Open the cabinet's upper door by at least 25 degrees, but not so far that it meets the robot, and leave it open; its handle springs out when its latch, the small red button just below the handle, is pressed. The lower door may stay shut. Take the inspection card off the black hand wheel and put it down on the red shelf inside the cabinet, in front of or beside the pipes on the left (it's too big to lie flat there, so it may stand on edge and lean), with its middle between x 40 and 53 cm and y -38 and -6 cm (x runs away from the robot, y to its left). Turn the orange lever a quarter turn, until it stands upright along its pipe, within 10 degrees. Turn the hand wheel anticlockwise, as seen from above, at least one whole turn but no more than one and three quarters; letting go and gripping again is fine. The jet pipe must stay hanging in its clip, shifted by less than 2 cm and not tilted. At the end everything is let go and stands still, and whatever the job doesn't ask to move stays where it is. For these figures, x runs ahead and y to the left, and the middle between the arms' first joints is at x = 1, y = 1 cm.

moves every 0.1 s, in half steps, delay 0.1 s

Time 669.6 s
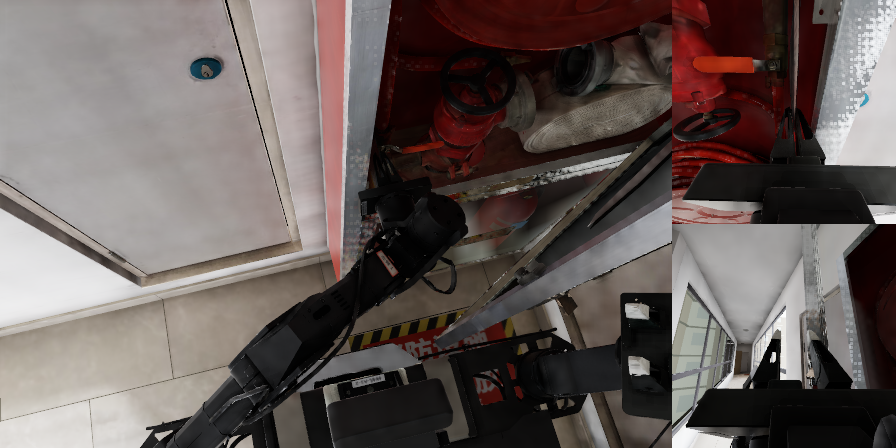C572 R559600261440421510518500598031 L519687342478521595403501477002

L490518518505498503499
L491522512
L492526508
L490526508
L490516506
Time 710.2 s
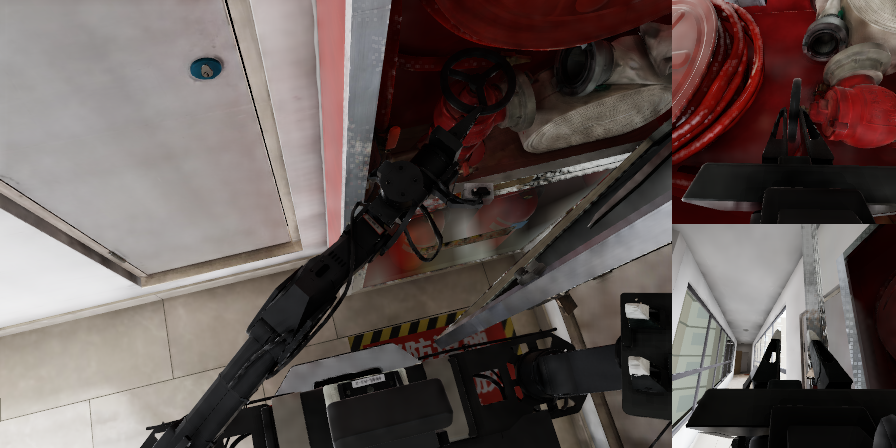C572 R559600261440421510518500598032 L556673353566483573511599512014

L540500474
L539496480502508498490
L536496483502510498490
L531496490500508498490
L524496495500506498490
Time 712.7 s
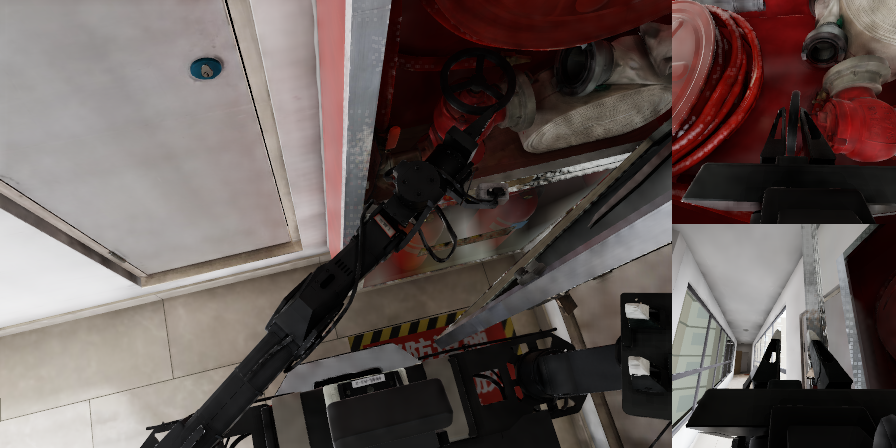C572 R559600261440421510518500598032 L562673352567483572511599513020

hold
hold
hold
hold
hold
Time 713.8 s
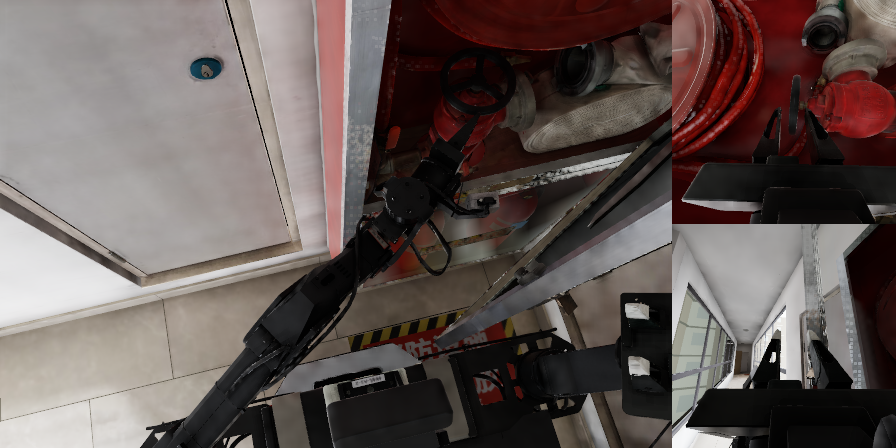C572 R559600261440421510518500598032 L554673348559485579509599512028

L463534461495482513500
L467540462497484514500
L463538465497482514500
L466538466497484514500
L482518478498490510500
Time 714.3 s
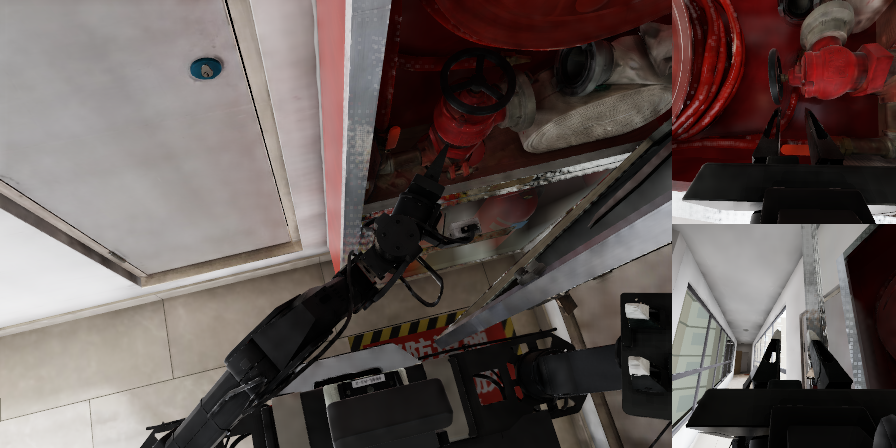C572 R559600261440421510518500598032 L543683340545494589496599509028

L488514481498492508500
L483512482500492508500
L484516480500492508500
L487512485499492506500
L491508486499496504500
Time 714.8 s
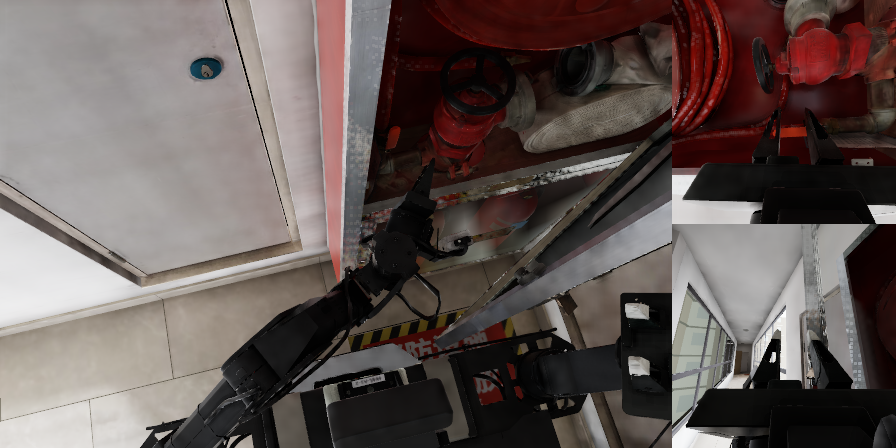C572 R559600261440421510518500598032 L539688337538498593488599507028

L491506486501496504500
L490508488501494504500
L492508488499496504500
L492506488499496504500
L494502490
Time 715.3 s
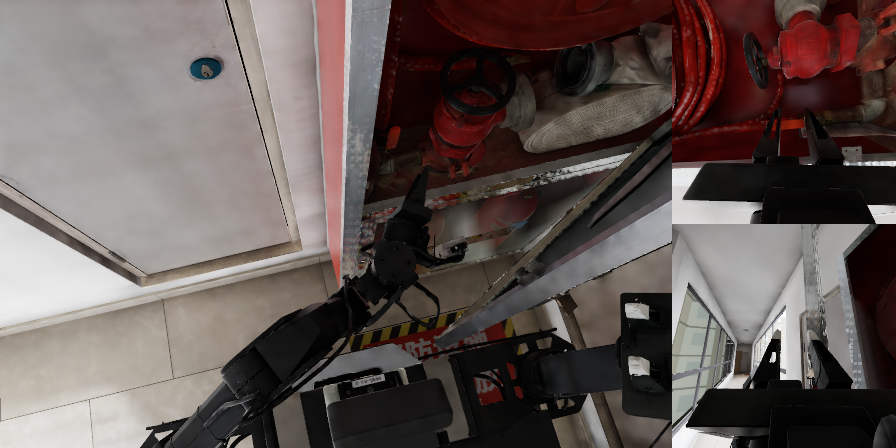C572 R559600261440421510518500598032 L536690334533500594485599506028

L499498494
L501496496
L501496496
L501496496
L501496496
L501496496
hold
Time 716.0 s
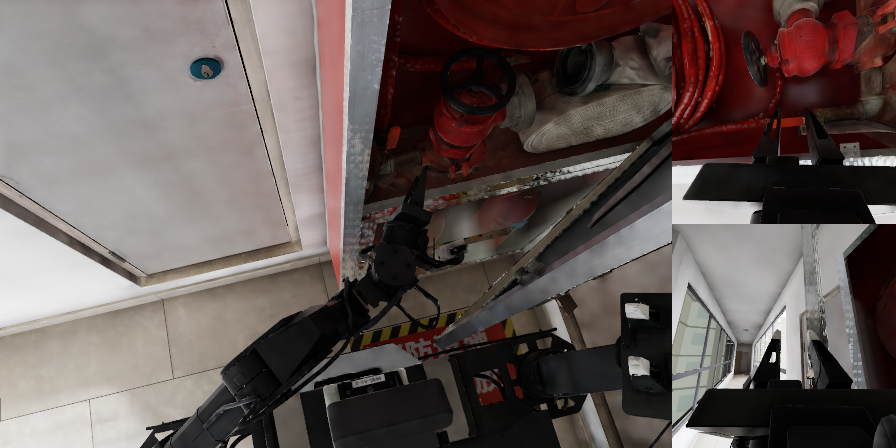C572 R559600261440421510518500598032 L536691334533500595485599506028

hold
hold
hold
hold
hold
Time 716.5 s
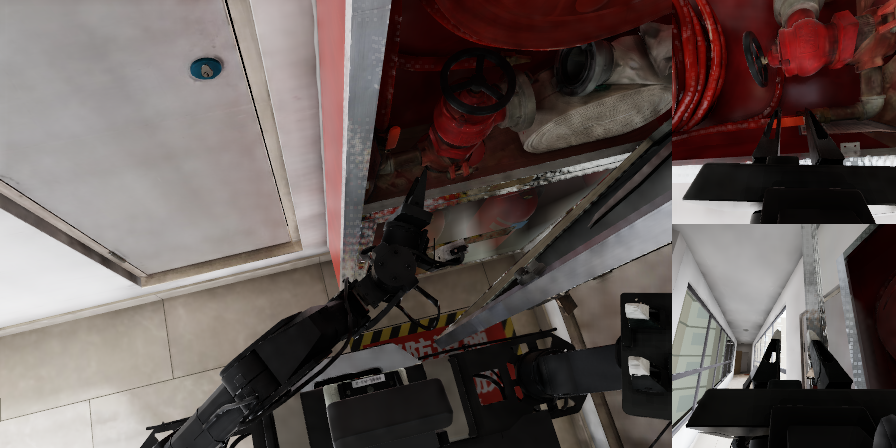C572 R559600261440421510518500598032 L536690333533500595484599506028

hold
hold
hold
hold
hold
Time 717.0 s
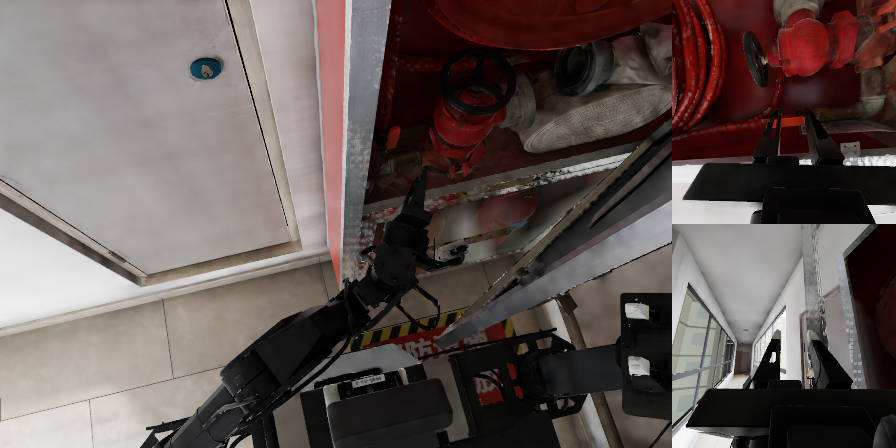C572 R559600261440421510518500598032 L536690333533500595484599506028

hold
hold
hold
hold
hold
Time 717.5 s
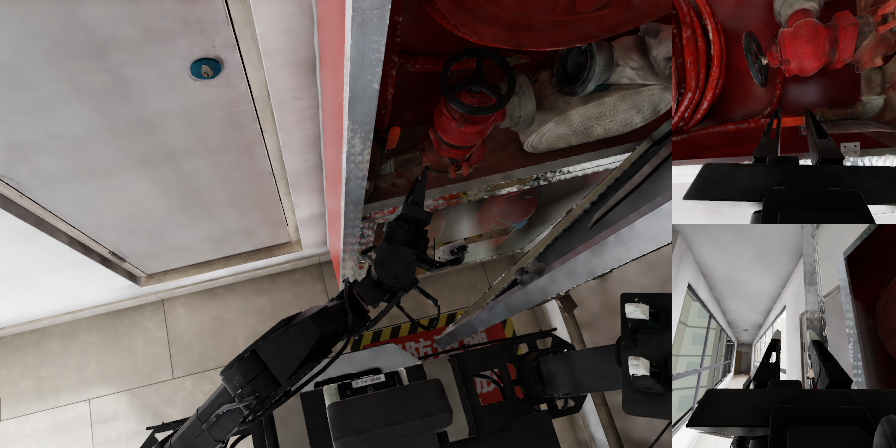C572 R559600261440421510518500598032 L536690333533500595484599506028

done
